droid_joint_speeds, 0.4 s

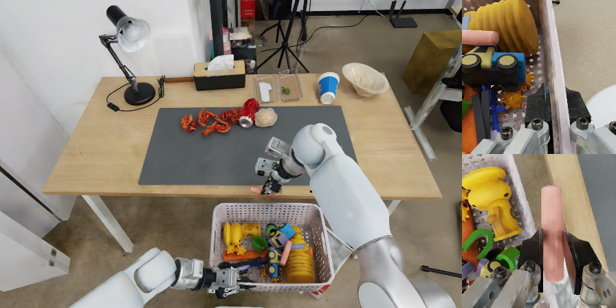R joints -76 -78 51 78 102 -32 -75, 475 -71 72, 14 35 -93, 95 -31 3, 18. L joints 50 51 -46 -138 -116 1 45, 214 -29 -18, 4 -82 -57, -99 3 -10, 4. Camera -3 -14 863, 62 5 -78, 2 -100 -5

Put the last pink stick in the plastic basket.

[0.15, 0.06, 0.12, 0.34, -0.09, 0.24, -0.03, 1.00, 0.00, 0.00, 0.00, 0.00, 0.00, 0.00, 0.00, 1.00]
